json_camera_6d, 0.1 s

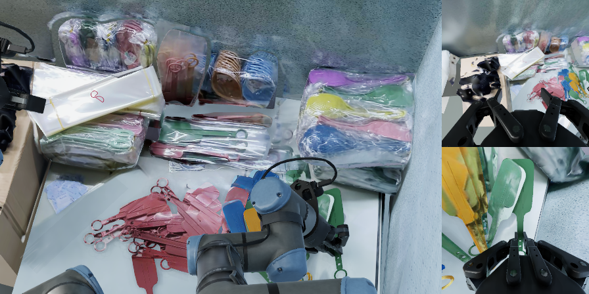R 255 230 1487, 53 45 72, 85 -31 -44, 14. L -377 -85 1234, 14 5 99, 97 21 -14, 88. Camera 1438, 0 -50 -87
{"right": {"position": [0.255, 0.230, 1.487], "rotation": [-0.023, -0.841, 0.541, 0.846, -0.305, -0.437], "gripper": 0.014}, "left": {"position": [-0.377, -0.085, 1.234], "rotation": [0.215, -0.976, 0.019, 0.967, 0.210, -0.145], "gripper": 0.088}}

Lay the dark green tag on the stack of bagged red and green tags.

{"right": {"position": [0.261, 0.238, 1.468], "rotation": [-0.016, -0.803, 0.596, 0.791, -0.375, -0.483], "gripper": 0.000}, "left": {"position": [-0.377, -0.085, 1.234], "rotation": [0.215, -0.976, 0.019, 0.967, 0.210, -0.145], "gripper": 0.088}}
